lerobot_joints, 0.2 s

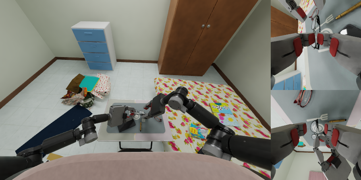R joints -67 100 -138 82 18 -80 -26, 456 -81 80, 17 39 -90, -96 27 -6, 72. L joints -95 -84 153 -82 2 28 48, 470 6 58, 44 -64 -63, -70 19 -69, 10. Torso joints 14. Base. Camera 78 2 829, 65 -1 -76, -1 -100 0
{"right_j1.pos": -66.6, "right_j2.pos": 100.2, "right_j3.pos": -138.0, "right_j4.pos": 81.8, "right_j5.pos": 17.8, "right_j6.pos": -80.2, "right_j7.pos": -25.6, "right_grip.pos": 68, "left_j1.pos": -94.6, "left_j2.pos": -84.3, "left_j3.pos": 152.6, "left_j4.pos": -81.9, "left_j5.pos": 2.2, "left_j6.pos": 28.4, "left_j7.pos": 48.3, "left_grip.pos": 9, "t1.pos": 13.9, "forward.pos": 0.0, "left.pos": 0.0, "turn_left.pos": 0.0}

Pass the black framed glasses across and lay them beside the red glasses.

{"right_j1.pos": -66.4, "right_j2.pos": 100.3, "right_j3.pos": -137.3, "right_j4.pos": 80.7, "right_j5.pos": 18.4, "right_j6.pos": -78.7, "right_j7.pos": -26.3, "right_grip.pos": 67, "left_j1.pos": -94.5, "left_j2.pos": -84.4, "left_j3.pos": 152.4, "left_j4.pos": -81.9, "left_j5.pos": 2.1, "left_j6.pos": 28.5, "left_j7.pos": 48.5, "left_grip.pos": 9, "t1.pos": 13.9, "forward.pos": 0.0, "left.pos": 0.0, "turn_left.pos": 0.0}
